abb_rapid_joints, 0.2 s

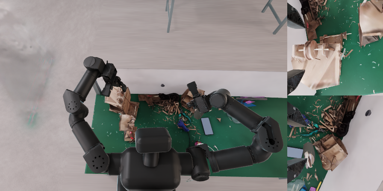R joints 14 -112 -34 -125 -151 58 -58, 409 -307 409, 48 -12 -87, 30 -90 30, 67. L joints -100 38 -86 -61 6 -81 -93, 502 214 386, 9 -9 -99, 24 97 -7, 86. Camera -106 33 1394, 49 0 -87, 1 -100 0
T_ROB_R: MoveAbsJ [14.5,-111.9,-34.0,-125.4,-150.6,58.4,-58.1], vmax, fine, tool0;
T_ROB_R: g_MoveTo 66.9;
T_ROB_L: MoveAbsJ [-100.3,37.6,-86.1,-60.7,6.1,-81.1,-93.1], vmax, fine, tool0;
T_ROB_L: g_MoveTo 86.0;

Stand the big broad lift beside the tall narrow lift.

T_ROB_R: g_MoveTo 66.8;
T_ROB_L: MoveAbsJ [-102.9,36.4,-89.9,-57.8,3.0,-82.8,-87.0], vmax, fine, tool0;
T_ROB_L: g_MoveTo 86.5;
